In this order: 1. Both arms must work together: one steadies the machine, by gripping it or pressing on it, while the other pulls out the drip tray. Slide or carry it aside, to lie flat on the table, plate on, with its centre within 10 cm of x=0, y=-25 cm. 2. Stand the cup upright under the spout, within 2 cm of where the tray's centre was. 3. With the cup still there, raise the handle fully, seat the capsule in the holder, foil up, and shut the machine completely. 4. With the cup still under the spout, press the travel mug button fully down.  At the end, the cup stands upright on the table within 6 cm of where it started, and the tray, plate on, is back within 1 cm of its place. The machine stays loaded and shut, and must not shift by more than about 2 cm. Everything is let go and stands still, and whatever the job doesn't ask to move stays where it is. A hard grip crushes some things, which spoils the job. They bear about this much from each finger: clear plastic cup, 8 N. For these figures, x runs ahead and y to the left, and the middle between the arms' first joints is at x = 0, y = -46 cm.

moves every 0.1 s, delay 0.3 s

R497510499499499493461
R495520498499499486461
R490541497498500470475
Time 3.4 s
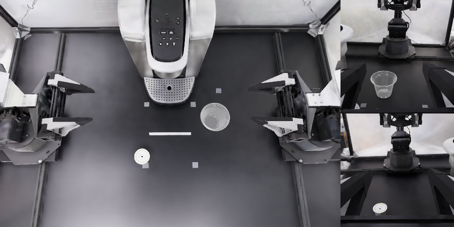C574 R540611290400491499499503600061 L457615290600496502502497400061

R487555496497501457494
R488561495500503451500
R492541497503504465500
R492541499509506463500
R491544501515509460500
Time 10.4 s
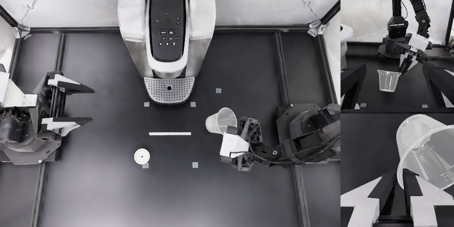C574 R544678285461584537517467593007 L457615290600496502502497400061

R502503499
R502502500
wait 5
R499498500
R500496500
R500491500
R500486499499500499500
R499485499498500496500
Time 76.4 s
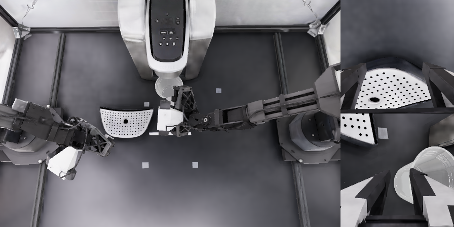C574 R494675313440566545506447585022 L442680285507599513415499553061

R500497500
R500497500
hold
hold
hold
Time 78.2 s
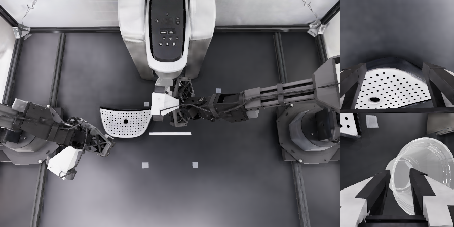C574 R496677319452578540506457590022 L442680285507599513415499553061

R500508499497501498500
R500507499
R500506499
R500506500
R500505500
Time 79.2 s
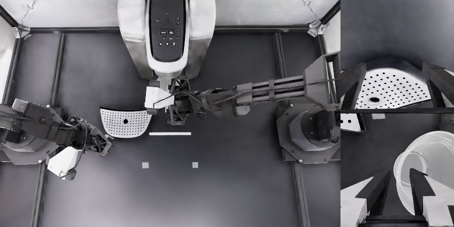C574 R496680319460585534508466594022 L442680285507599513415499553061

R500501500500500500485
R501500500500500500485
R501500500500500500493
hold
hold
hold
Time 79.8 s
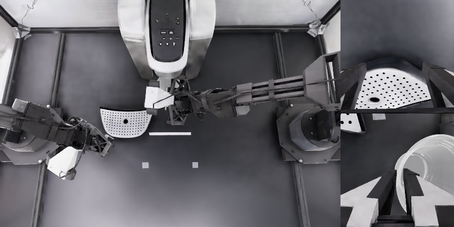C574 R496681318459585534508466594008 L442680285507599513415499553061

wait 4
R500498498
R501497499
R501494493 L500501500
R502491487
R503489478 L500508500500501499500
R504489469 L500514501
R510489465 L501521502
R515487465 L502524503
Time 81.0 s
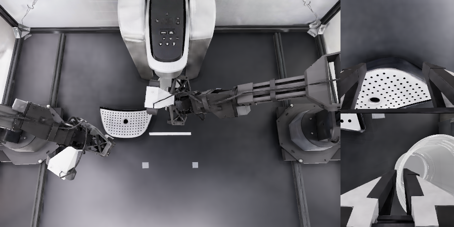C574 R496679318460585534509466594008 L443681285508599513415500553061

R528486470501500500500 L506520506
R539486473501501500500 L510515508
R549491473500502500500 L517508510
R554494472500503500500 L523502512
R555500473501503499500 L531499515
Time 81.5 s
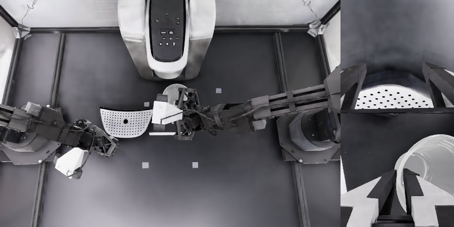C574 R503674305460585534510467594008 L444689286508599513415500553061

R554502475501503499500 L536498517
R543509481 L539498519
R532514487501501498500 L541498520
R519518493 L541498520
R512519496 L541497520
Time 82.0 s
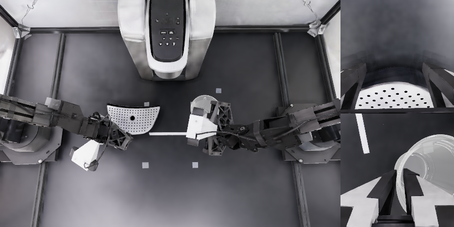C574 R525672294461585536516468593008 L455691292507599513415499553061

R507518497 L541496520
R505516497 L540496520
R505512498 L538496517501496499500
R504509498 L535496515501492499500
R504507498 L531495513500487499500
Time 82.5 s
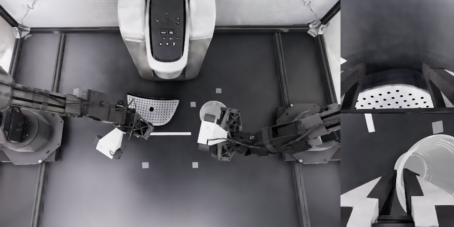C574 R531677292461584537518468593008 L471691300507599513415499553061

R504507498 L526495512500484498500
R504507498 L521495513500482498500
R504507498 L519494515501482498500
R503504498 L515493513501486498500
R502502500 L512493511501489498500
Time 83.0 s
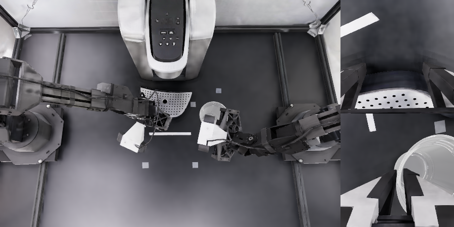C574 R531679292461585537517468593008 L483692305504599514408498539061

L509493508501494498500
L506493506501497498500
L504493505
L504493505
L504493505
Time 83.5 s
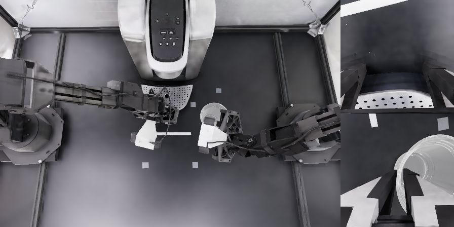C574 R531680291462585537516467593008 L487692308501599515403498524061

L504492505
L504494504
L503495502
L502495500
L501495500
L502496500
L501498499
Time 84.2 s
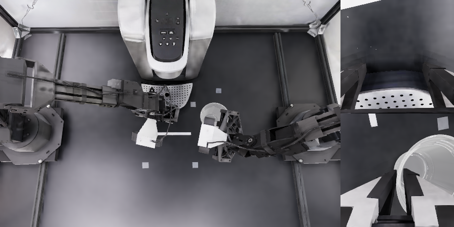C574 R532680292462585537516467593008 L488692310502599515403498522061

hold
hold
hold
hold
hold
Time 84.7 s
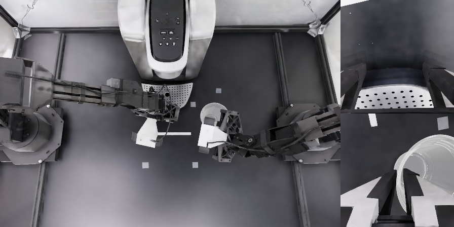C574 R532680292462585537516467593008 L488691310503599516402499522061

R500500499500500501515 L500501500
R500501499500500500515 L501501502
R500500500500500500509 L501501505
L500501508
R500497498 L500501511
R501494497 L500502513
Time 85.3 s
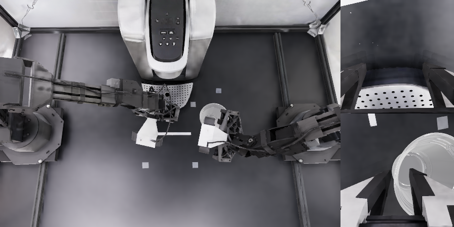C574 R532680292462585537516466593021 L488690310503599516402500522061

R503485495 L500502514
R504477492 L500503514
R504470492 L499505513
R502464491 L498505514
R499464493 L498505515
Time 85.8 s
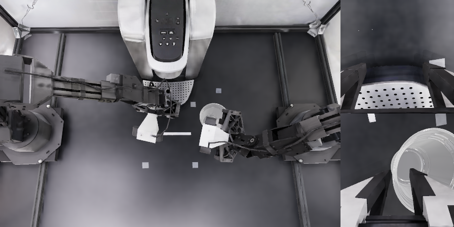C574 R533678291464585538516466593021 L489690313504599515403500522061

R498467495 L497505515
R496477496 L497505514
R496485496 L497505515
R496492496 L497505515
R495493496 L497505515
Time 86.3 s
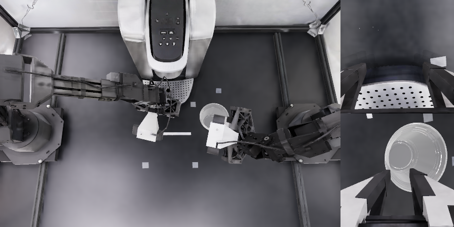C574 R536666290464585538516466593021 L489689313504599515403501523061

R495494496 L497504514
R495494496 L497504514
R495494497 L497505514
R496496498 L497504514
R498498498 L497505514
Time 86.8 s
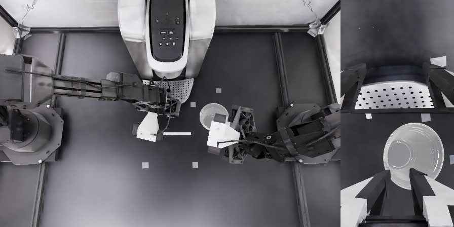C574 R536665289464585538516466593021 L489689313504599515403501523061

R499499499 L497504514
L497505514
L497505514
L497504514
L497505514
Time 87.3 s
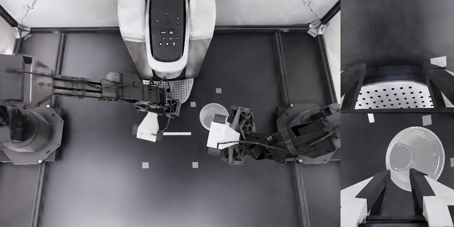C574 R535663289463585537516467593021 L490689313504599515403500523061

L497505514
L497505513
L497505512
L497505510
L498505508
L499505511
L499505513
L499504514
L499504515
L498504515
L497505513
L497504513
L497504513
L497504513
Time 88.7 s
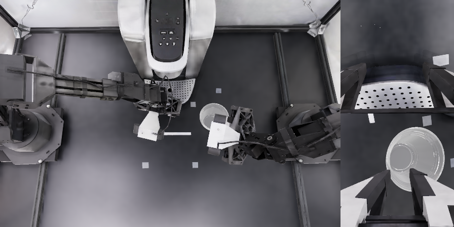C574 R535663289462585537516467593021 L490690314504599515403500524061

L497504512
L497504510
L497503508
L497503508
L498502508
L497503508
L497503508
L497503508
L497503508
L498503508
L497503508
L497503508
L497503505
L497503502
L495501496
L492499489
L483488482
L475477475
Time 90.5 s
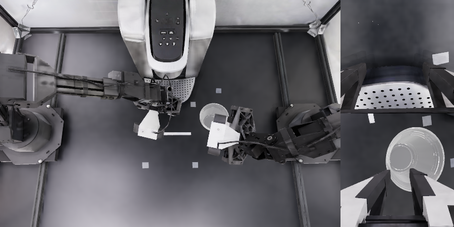C574 R535663289462585537516467593021 L490690315504599515403500523061

L474469470
L474469468
L481479471
L488489476
L493497481
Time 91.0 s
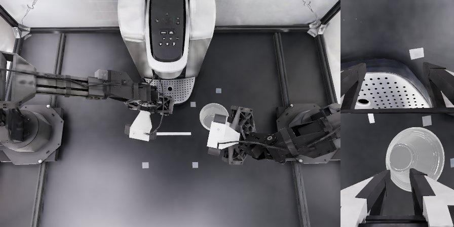C574 R535663289462585537516467593021 L483682313503599517402500520061

L495500483
L497501483
L496501483
L497501483
L497501483
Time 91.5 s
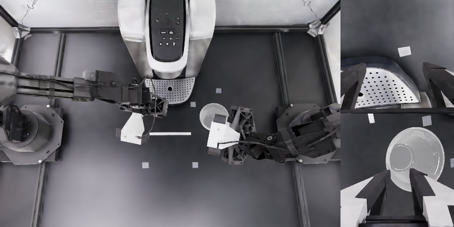C574 R535663289462585537516467593021 L479678311503598517402500520061

L499501486
L499501492
L499500497
hold
hold
hold
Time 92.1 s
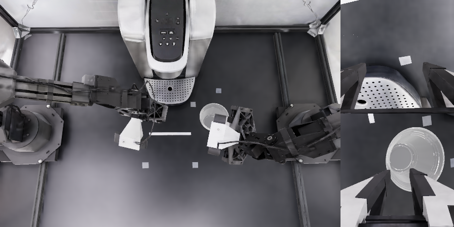C574 R535663289462585537516467593021 L479678306503599516402500522061

hold
hold
hold
hold
hold
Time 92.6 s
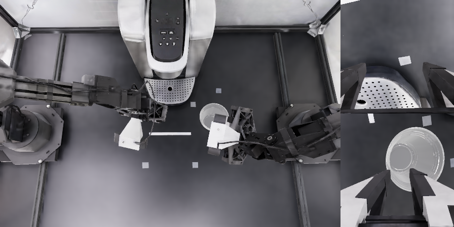C574 R535663289462585537516467593021 L479678306503599516402499522061

hold
hold
hold
hold
hold
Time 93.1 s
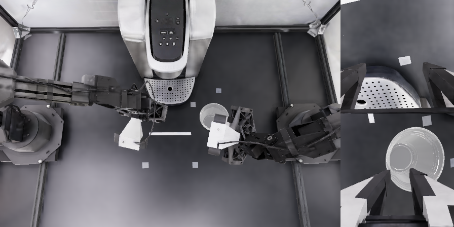C574 R535663289462585537516467593022 L479678306503599516402499522061

done
